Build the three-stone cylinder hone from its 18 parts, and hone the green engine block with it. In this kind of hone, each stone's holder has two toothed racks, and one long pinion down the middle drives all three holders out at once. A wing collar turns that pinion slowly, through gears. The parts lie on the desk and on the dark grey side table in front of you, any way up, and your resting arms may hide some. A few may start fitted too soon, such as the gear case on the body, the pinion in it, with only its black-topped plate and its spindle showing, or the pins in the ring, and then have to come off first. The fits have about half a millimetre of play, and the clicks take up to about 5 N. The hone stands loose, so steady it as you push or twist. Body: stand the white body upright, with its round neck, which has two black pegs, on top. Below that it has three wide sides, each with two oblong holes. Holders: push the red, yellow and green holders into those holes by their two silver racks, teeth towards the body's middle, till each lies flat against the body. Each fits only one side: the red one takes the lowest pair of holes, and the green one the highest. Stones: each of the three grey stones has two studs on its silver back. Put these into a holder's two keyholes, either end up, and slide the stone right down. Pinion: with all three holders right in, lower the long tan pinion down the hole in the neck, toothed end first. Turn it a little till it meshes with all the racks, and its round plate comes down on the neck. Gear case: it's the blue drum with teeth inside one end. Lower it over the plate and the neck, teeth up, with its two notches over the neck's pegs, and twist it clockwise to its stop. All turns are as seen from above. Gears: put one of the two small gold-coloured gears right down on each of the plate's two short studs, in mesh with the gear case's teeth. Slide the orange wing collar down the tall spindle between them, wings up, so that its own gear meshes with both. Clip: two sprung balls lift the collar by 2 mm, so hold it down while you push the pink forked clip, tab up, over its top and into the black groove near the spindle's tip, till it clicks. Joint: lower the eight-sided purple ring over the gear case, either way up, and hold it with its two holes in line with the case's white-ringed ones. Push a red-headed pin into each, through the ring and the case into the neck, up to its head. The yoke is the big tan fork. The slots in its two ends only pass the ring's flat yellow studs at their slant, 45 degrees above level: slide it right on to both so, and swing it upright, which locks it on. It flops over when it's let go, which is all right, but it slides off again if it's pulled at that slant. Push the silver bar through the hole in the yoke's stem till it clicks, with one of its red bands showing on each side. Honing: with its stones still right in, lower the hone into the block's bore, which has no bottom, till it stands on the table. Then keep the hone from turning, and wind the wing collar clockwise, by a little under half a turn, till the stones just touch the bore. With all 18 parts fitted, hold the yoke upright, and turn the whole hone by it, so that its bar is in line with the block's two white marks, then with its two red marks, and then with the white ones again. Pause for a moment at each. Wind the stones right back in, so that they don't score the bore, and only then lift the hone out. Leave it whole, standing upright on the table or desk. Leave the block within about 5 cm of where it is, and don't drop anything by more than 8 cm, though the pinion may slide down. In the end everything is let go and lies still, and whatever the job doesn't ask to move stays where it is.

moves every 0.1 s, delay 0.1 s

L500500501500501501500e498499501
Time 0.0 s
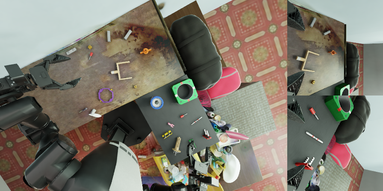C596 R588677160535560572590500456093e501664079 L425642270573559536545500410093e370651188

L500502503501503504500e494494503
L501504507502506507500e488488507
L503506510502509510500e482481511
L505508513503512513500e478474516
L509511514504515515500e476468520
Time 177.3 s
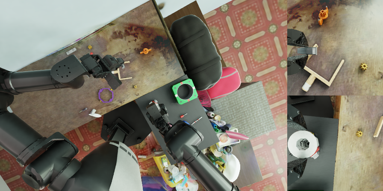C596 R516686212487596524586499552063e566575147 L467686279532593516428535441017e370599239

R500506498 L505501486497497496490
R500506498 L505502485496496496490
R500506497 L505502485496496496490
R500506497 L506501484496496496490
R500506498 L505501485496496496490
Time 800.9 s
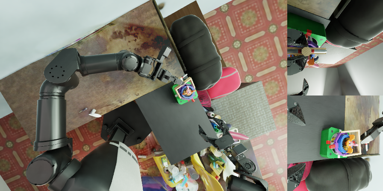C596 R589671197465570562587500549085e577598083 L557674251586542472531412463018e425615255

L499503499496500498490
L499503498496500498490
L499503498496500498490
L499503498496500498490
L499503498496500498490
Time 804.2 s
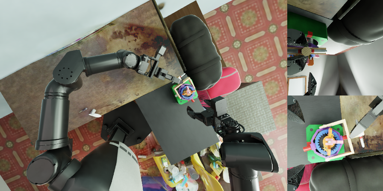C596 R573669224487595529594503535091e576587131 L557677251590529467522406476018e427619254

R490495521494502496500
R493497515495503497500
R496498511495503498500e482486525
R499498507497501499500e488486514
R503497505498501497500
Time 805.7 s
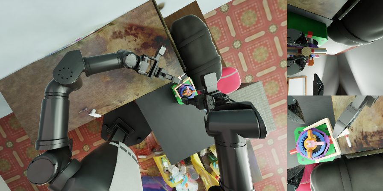C596 R567667236496599513596501529091e560579157 L557677251590529467522406476018e427619254

hold
R500507501
R500515502
R498514500
R499512500
R499512501501501500500
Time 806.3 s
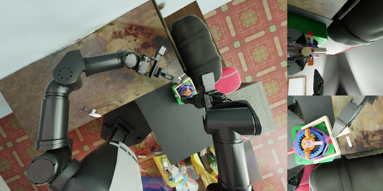C596 R566671236496599513596500529091e560581158 L557677251590529467522406476018e427619254

R499513501
R498510500
R499505500
R500505501
R500506501
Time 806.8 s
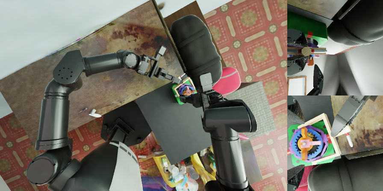C596 R566675237496599514596500528091e560584158 L557677251589529467522406476018e427619254

R500507501
R500507500
R500507500
R500505500500500500460
R500502500500500500460
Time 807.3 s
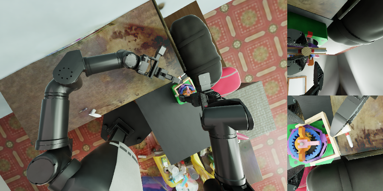C596 R566678237496599514596500528089e560585158 L557677251589529467522406476018e427619254

R500501499500500500460
R501501499500500500460
R501501500500500500460
R500501500500500500460
R501501499
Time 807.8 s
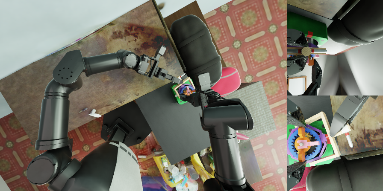C596 R566678237496599514596500528076e560585158 L557677251589529466522406476018e427619254

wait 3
R500501500499492499490
R500501500499485499490
R500500499500482499490
R500500498500482500490
R500500498500483499490
R501500499500483499490
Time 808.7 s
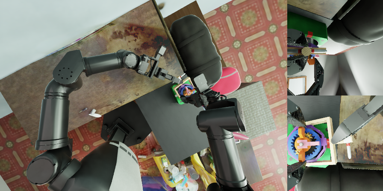C596 R566678237492599513585500553076e561583156 L557677251589529467522406476018e427619254

R500500499500482500490
R500500499500482500490
R501500498500483499490
R501500499500483499490
R500500499499482499490
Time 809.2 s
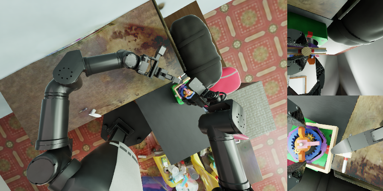C596 R566678237489599510564499577076e563582154 L557677251590529467522406476018e427619254

R501500499499483500490
R501500499500483500490e503507497
R501501499500483500490e504508497
R500500499500484500490
R501500499500484500490
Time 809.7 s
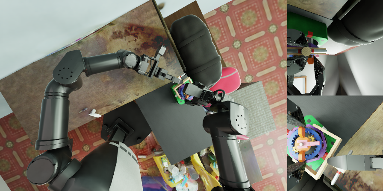C596 R566678237487599506535499594076e564584153 L557677251589529467522406476018e427619254

R501500499500483500490
R501501499499483500490
R501501499499483500490
R501501499500484500490
R501501499500484500490
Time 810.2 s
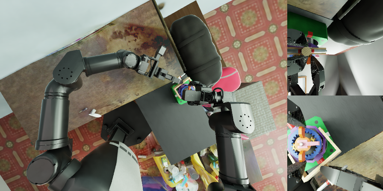C596 R566678236485599501503499600076e563587155 L557677251589529466522406476018e427619254

R501500499499483500490
R501500500499491500490
hold
hold
hold
